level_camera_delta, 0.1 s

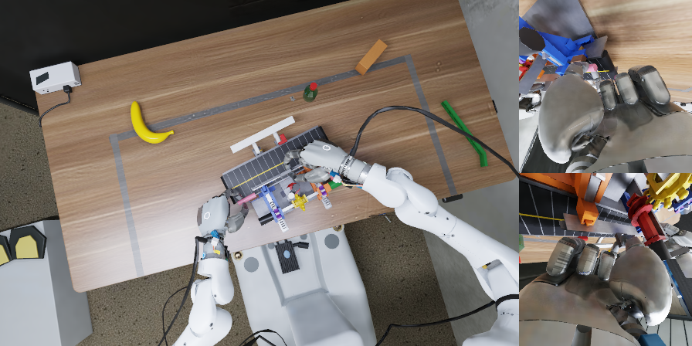R 84 973 110, -54 79 -27, 39 -4 -92, 6, tips -56 -156 226, -55 -168 225, -28 -145 132, -7 -147 129, 13 -153 122. L -44 1015 28, 45 88 17, -62 16 77, 7, tips -61 159 214, -64 178 217, -33 152 123, -12 154 120, 8 159 113. Camera 1133, 0 99 11, 100 0 0

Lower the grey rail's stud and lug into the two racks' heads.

R500501499500500500494i500500500 L500500500500500500493t500499500i500500500m500500500
